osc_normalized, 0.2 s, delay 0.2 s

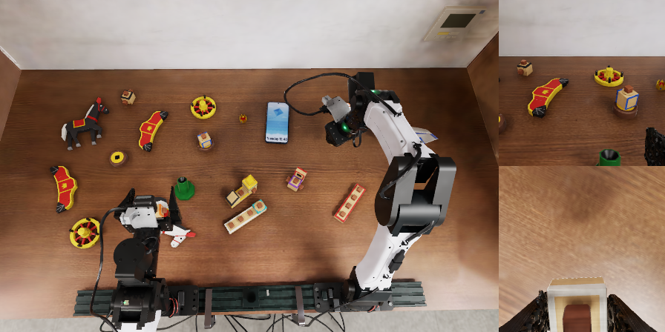R 437 -245 77, 19 10 -98, 43 -90 -1, 32. L 244 250 165, 99 3 -13, 3 -100 -3, 94. Camera 14 29 860, 39 -2 -92, -2 -100 1

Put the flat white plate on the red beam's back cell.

[-0.111, -0.052, 0.039, 0.008, -0.007, -0.225, 1.00, 0.000, 0.000, 0.000, 0.000, 0.000, 0.000, -1.00]
